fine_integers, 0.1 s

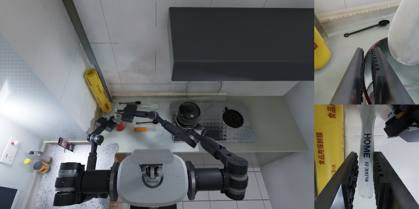R 542 271 248, 25 93 -26, -97 26 0, 14. L 550 329 136, 80 -38 -46, -42 -91 0, 8. Camera -130 -2 1444, 52 -3 -85, -2 -100 2
54157,27084,24772,-11770,15277,9012,1432,54988,32870,13575,24489,-5434,14827,798

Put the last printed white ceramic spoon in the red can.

54068,27076,23260,-11706,15325,9049,0,54992,32876,13568,24488,-5452,14836,128
